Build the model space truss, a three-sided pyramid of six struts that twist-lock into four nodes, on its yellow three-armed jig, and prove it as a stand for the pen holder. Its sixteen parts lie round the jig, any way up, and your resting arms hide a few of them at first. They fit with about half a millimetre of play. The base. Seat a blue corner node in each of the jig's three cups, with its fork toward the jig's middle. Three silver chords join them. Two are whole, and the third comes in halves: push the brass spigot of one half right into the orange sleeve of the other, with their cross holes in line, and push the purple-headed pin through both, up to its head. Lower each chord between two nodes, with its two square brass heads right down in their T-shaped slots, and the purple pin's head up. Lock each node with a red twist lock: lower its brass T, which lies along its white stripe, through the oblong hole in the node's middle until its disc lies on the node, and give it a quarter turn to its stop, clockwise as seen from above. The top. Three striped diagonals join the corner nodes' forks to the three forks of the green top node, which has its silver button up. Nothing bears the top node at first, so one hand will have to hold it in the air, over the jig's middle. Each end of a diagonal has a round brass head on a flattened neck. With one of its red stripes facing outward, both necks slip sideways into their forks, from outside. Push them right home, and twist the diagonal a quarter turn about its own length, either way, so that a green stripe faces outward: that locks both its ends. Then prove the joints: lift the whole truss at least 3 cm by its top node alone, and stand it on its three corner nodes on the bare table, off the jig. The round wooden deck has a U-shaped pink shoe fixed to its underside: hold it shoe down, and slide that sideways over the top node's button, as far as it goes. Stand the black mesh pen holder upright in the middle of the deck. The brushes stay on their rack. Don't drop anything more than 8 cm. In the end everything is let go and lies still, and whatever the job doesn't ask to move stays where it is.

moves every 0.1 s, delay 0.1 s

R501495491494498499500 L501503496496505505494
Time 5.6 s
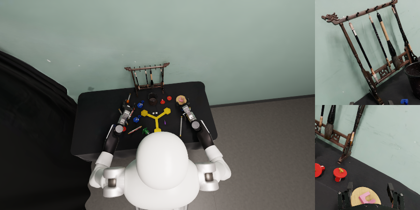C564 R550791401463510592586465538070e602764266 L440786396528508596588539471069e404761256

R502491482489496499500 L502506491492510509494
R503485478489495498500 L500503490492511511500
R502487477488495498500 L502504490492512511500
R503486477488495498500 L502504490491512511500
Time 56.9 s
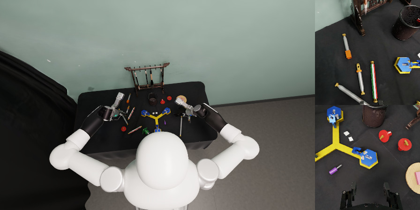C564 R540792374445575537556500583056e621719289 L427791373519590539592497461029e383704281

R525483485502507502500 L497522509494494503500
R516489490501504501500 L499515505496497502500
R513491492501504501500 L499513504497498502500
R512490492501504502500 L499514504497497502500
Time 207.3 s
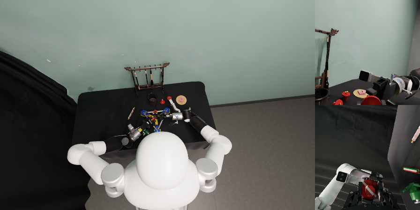C564 R491775356401492494492599506031e596748300 L490776353573488567565485426041e390730283

R500500500500500501468
R501501500500500500481
R501501500500500500483
R501501500500500500483
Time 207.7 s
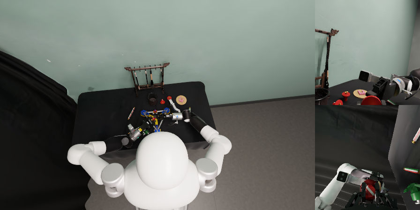C564 R491775355401491494491599506017e596748300 L490776353573488567565485426041e390730283

R501501500500500500483
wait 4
L500500500500499500514
L500500500500499500512
L500500500500500500510
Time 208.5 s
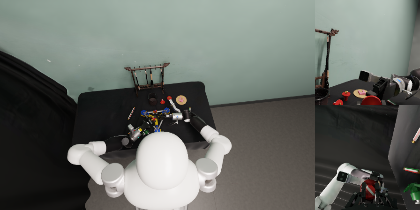C564 R492775356401491494491599506017e596748300 L489776353573488567566485426050e390730283

hold
hold
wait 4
L489495492
L479490485
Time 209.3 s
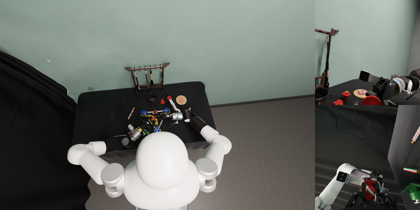C564 R492775356401491494491599506017e596748300 L488775352573488567565485426051e388728281

L471492486498500503500
L469495491496500506500
R504500505506498495490 L469500501494499509500
R508500510513495491490 L472503506492499511500e484479473
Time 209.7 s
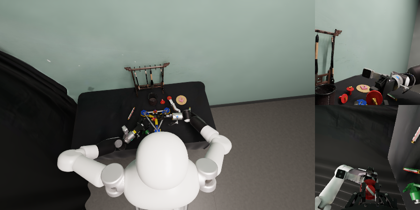C564 R492776355401495491494599509017e595746302 L476774348574498567567486427051e381720272

R512496517516495491490 L473502508492499512500e486481473
R511498517516496490490 L472501509493498511500
R511498516516496490490 L473501509494499511500
R512497515516495490490 L474501509493499511500
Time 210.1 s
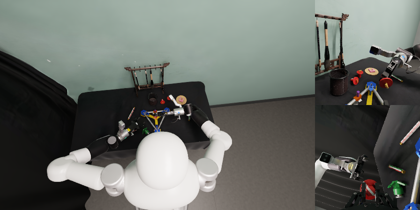C564 R497777361402514484507593535017e594739307 L464777351571523567570489429051e377712261

R512498516516495490490 L474500510493499511500
R510498516516496490490 L475500509494499511500
R510498516516496490490 L474501510493499511500
R512497515516495490490 L474501509493500511500
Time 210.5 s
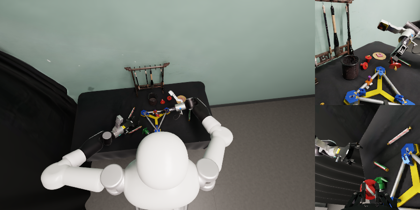C564 R501777366407532482516581557017e594732311 L453779353565542563572493431051e375708256

R512498515516495490490 L473501510494499511500
R511498515516495490490 L473502510493499511500
R511499515516495490490 L474502510493499512500
R511499515516495490490 L473501511494499512500
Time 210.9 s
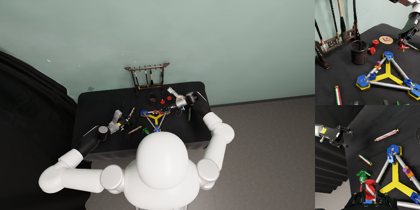C564 R505778372413547484522565573017e594727313 L443781356557558558573496432052e375706254

R510501514516495490490 L474501510493500511500
R510503514516495490490 L474502510493500511500
R512506514516495490490 L486499508497500506500
R512508514516495490490 L497498504
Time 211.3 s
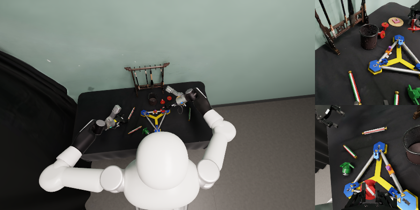C564 R510781378423564492523539589017e594722314 L433782359548570553574501433052e375705256

R511513514516495490490
R511518514516495490490
R511523512514496491490
R509523510512496492490
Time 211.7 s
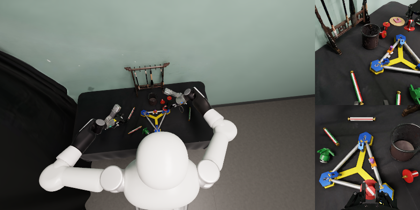C564 R514788383432573501521517596017e594720314 L433782359548570553574500433052e375705256

R507520507509497494490
R504517504506498496490
R503516503504499497490
R502514502503499498490
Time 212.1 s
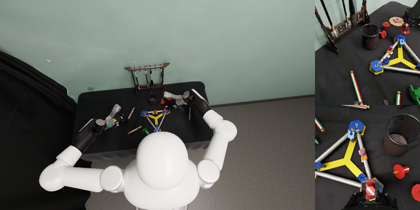C564 R516796385437577507518505598017e594722314 L434782359548570553574500433052e375705256

R502511502502499498490
R503509503502500498490
R502507503502500499490
R502507502502499499490
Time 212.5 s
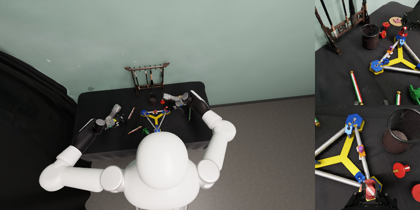C564 R516799386438578509517503599017e594723314 L434782359548570553574500433052e375705256

R502508503
R502508503502500499490
R502505502
hold
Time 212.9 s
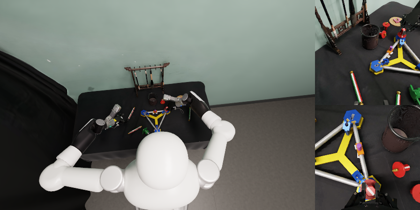C564 R517802386439579510516500599017e593724314 L434782359548570553574500433052e375705256

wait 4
R500502500
R500504500
R500505499
R500505500
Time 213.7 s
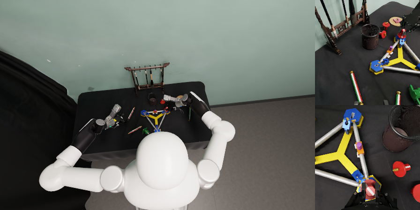C564 R517803386439579510516500599017e593724314 L434782359548570553574500433052e375705256

R500505500
R500505501
R500504501
hold
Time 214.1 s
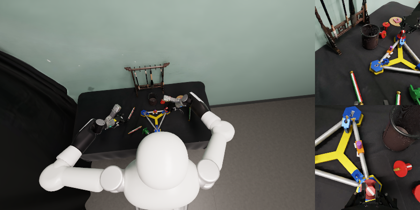C564 R517804386439579510516500599017e593725314 L434782359548570553574500433052e375705256

hold
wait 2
R500502500
R500503500
R500504500
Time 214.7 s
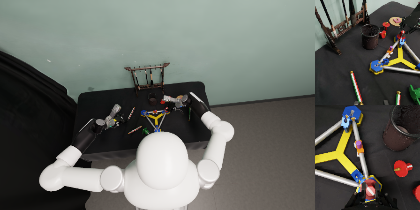C564 R517805386439579510516500599017e592725314 L434782359548570553574500433052e375705256

R500505500
R500503500
hold
hold
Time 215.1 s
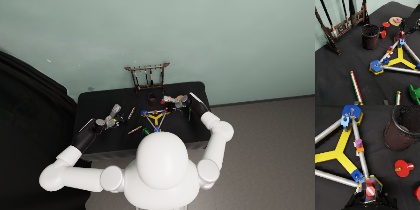C564 R517806387439579512519500598017e593726313 L434782359548570553574500433052e375705256

hold
R500500501500507500490
R500500501500515500490
R501500499500517500490
R501500498500517500490
R501500498499517501490
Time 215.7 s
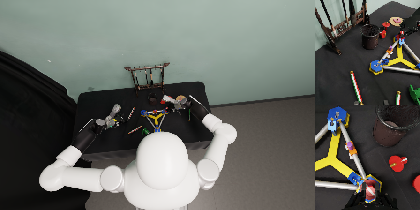C564 R517806388444579525540499592017e597728311 L434782359548570553574500433052e375705256

R501500498499517501490
R500500498500517500490
R500500498500517500490
R500500498499517501490
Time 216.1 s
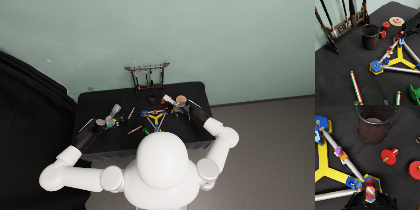C564 R517806388454579541565499576017e600733306 L434782359548570553574500433052e375705256

R501500498499517501490
R501500498500517500490
R500501498500517500490e494523491
R499501498500517501490e491524491
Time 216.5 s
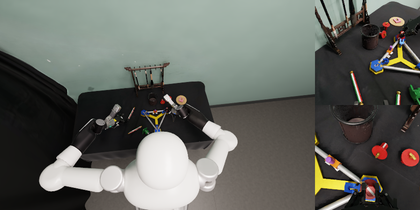C564 R518806388466579551583499556017e599740303 L434782359548570553574500433052e375705256

R499501498499518501490
R499500499499518501490
R499500499500517501490
R499500498500517501490
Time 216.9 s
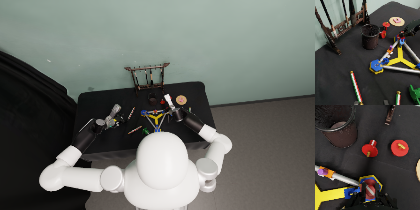C564 R519806388480579559595500532017e594748301 L434782359548570553574500433052e375705256

R499500498500517501490
R499500499500517500490
R498500499499517500490
R498500499499518501490
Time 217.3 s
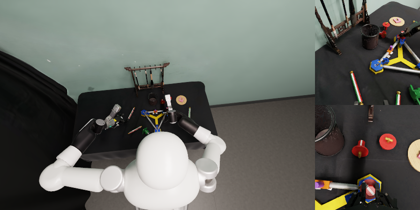C564 R519806388495579562600499510017e587753301 L434782359548570553574500433052e375705256

R499500499500518501490
R498501499500517501490
R498501500500517501490
R498500500500510501490
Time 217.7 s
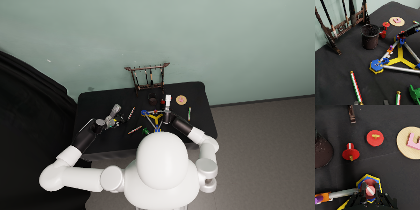C564 R519806388511578561598500482017e579756301 L434782359548570553574500433052e375705256

hold
hold
hold
R499500500500500500540
R499500500500500500540
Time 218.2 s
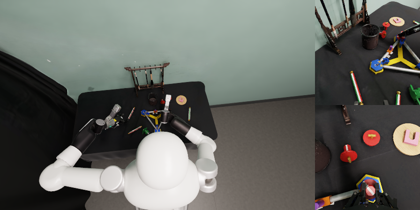C564 R519806388512579561598500481033e576757302 L434782359548570553574500433052e375705256

R500500500500500500534
R501500500500500500514
hold
hold
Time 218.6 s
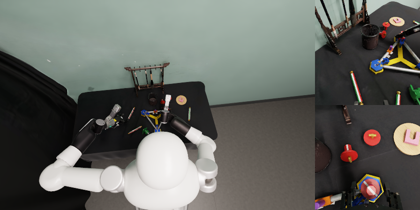C564 R519806388512579561598500481057e578752305 L434782359548570553574500433052e375705256

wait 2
R499485493
R497470486
R499464508506494497500
R497470525509488496500
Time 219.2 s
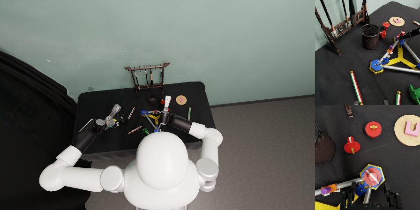C564 R517799386509578562599501484057e583742311 L434782359548570553574500433052e375705256

R490490525507487499500e503484507
R490499526507488500500e501487506
R497501520505492499500
R498507512503495499500
